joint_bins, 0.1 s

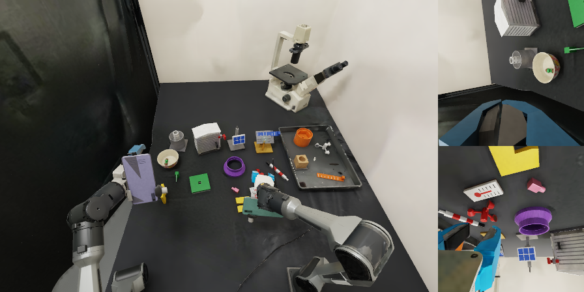R joints 41 82 -43 -53 38 45, 393 -186 79, 69 -15 -71, 21 98 0, 42. L joints 18 54 -59 -34 51 -99, 330 258 268, 87 -16 -47, -47 8 -88, 48. Camera -112 -6 858, 66 1 -75, 1 -100 -1

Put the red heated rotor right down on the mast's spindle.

129 129 131 123 128 135 70 128 128 128 128 128 128 82
